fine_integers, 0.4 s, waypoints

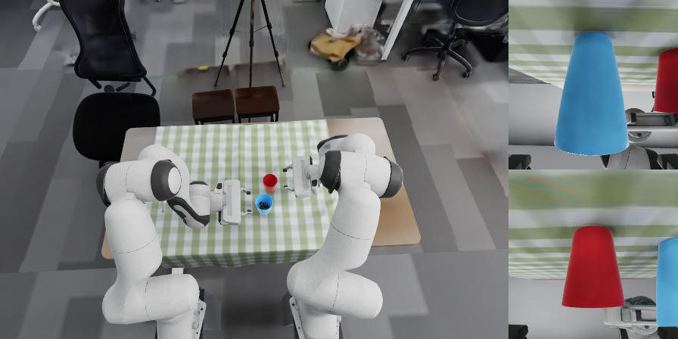R 506 -192 98, 3 96 -26, -100 4 2, 78. L 394 -19 111, 0 -99 -13, 100 0 -2, 78. Camera -95 -43 1261, 49 -1 -87, -4 -100 -2
50600,-19165,9751,-13633,14337,10621,7800,39368,-1917,11072,12957,13222,-11625,7788

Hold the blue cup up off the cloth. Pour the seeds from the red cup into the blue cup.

done
